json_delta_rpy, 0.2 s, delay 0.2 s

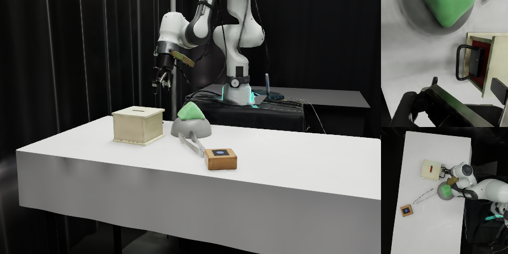R 440 -229 147, 30 -9 -95, 95 -7 30, 87. Camera 1807 382 390, -92 -32 -24, -33 94 0

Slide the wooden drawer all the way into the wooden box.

{"done": true}
